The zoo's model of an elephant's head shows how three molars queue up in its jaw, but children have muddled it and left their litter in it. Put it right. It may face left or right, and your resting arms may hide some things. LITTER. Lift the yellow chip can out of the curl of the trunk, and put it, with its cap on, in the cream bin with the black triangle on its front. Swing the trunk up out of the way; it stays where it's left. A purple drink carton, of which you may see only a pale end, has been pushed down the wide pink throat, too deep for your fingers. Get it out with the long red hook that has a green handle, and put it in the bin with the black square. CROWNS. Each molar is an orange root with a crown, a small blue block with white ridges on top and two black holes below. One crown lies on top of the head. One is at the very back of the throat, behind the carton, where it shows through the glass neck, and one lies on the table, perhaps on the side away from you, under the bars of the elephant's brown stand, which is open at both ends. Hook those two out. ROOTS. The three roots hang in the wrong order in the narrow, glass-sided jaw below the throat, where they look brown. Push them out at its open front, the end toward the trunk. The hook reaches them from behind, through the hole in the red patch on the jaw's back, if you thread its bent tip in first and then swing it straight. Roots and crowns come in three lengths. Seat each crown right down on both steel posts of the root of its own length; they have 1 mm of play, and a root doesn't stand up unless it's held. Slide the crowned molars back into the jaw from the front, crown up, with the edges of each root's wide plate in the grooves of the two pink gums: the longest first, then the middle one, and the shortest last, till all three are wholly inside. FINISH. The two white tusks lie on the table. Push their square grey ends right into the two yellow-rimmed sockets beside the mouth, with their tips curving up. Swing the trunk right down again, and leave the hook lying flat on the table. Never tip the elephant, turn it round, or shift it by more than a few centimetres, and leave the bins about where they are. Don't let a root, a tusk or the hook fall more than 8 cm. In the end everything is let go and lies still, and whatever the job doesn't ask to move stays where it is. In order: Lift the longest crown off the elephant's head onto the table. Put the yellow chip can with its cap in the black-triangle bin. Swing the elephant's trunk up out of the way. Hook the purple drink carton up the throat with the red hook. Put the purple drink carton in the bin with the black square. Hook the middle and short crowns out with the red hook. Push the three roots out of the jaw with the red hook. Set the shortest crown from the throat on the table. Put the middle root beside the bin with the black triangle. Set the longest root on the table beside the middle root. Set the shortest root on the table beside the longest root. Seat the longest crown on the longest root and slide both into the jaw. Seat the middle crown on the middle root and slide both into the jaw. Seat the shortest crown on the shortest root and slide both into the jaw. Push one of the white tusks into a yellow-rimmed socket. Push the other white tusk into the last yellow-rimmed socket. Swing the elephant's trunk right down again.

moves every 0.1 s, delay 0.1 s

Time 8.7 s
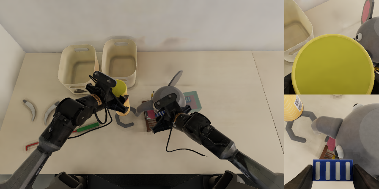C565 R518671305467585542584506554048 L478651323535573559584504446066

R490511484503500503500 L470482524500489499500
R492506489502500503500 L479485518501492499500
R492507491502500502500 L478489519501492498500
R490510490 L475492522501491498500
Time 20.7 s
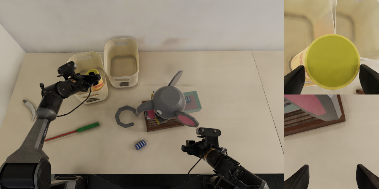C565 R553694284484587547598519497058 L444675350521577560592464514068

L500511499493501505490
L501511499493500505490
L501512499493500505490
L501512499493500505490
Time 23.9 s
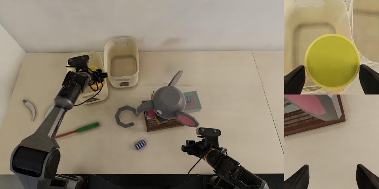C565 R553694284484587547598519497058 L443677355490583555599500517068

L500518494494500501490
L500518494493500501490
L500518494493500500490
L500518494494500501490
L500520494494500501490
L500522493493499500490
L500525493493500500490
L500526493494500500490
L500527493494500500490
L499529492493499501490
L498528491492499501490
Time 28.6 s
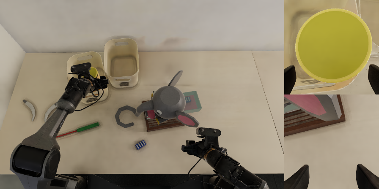C565 R553694284484587547598519497058 L443686351491586551599501516091

L502484508507501499500
L501485507506501499500
L501488505504500499500
L500493502
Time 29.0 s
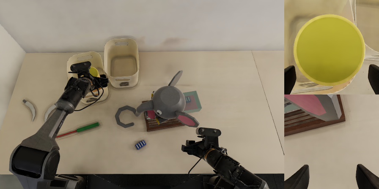C565 R553694284484587547598519497058 L443684353492584554599499515091

L499484495
L500473489
L493468486
L486470485497500499500
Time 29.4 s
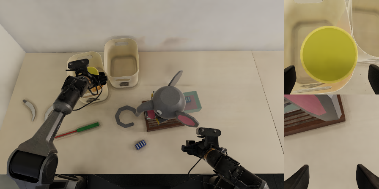C565 R553694284484587547598519497058 L443677352492582557599499515091

L474490491494499498500
L465507497493499497500
L461518501492499497500
L472517501493499498500
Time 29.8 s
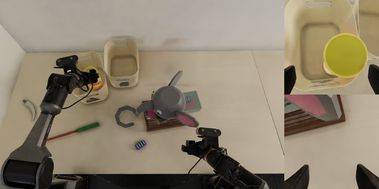C565 R553694284484587547598519497058 L435671350494583555599497516091

L473523502493499498500
L471527503492499497500
L467529503492500497500
L474524503494500497500
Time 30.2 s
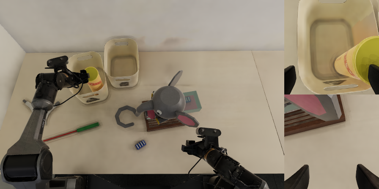C565 R553694284484587547598519497058 L424676352495587550598495518091

L479522502495500497500
L481523502495500498500
L484521502495500498500
L485518502496499498500
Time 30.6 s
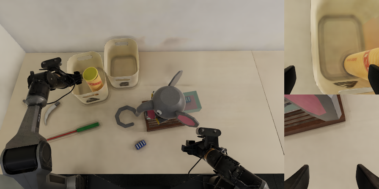C565 R553694284484587547598519497058 L416683352498589546598493518091

L488515502497499498500
L490513502497499498500
L491512502497500498500
L492511502
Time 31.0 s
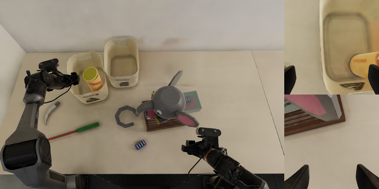C565 R553694284484587547598519497058 L413685353498590544598493519091

L493512500497500498500
L493512500497499498500
L495511500497499499500
L497509499
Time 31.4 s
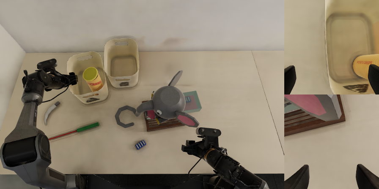C565 R553694284484587547598519497058 L411687353499590544598492519091

L499507499
L499507499
L499507499
L499507499
L499506499
L499504499
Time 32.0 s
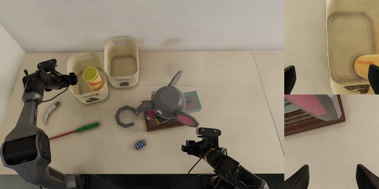C565 R553694284484587547598519497058 L411688354499590543598492519091

L499502499
hold
hold
hold
hold
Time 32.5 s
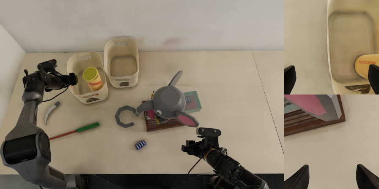C565 R553694284484587547598519497058 L410688354499591542598492519091

L501481499500503500460
L502462499500505501460
L506449499500507502460
L511444499500508503460
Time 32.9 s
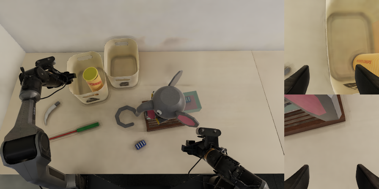C565 R553694284484587547598519497058 L410682354500591541598492517051

L523457500500509504462
L536473502500510504480
L537486502500509503500
L539492504500508503500
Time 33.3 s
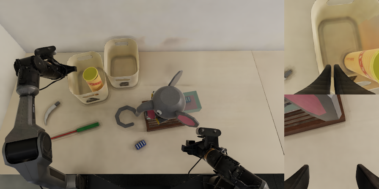C565 R553694284484587547598519497058 L417670355501591541600496507003

L540494505500507503500
L537496505500506503500
L538498506500506502500
L540499506500506502500
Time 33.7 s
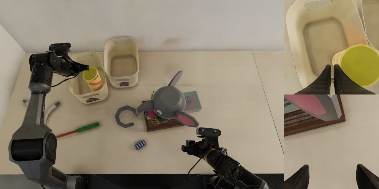C565 R553694284484587547598519497058 L430668357502591541600499498003

L537499506500506502500
L532505505500505502500
L527511504499505502500
L518516503500503502500
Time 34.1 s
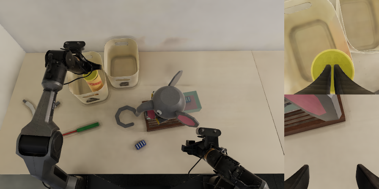C565 R553694284484587547598519497058 L442668359503591541600501491003

L509518503
L504517503
L502515502
L503513501
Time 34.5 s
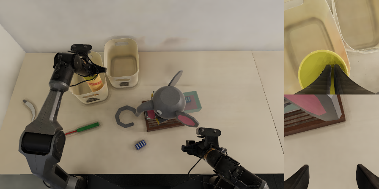C565 R553694284484587547598519497058 L445674359502592540599502489003

L503512501
L503513499499500500500
L502517495496500500500
L501521492493500501500
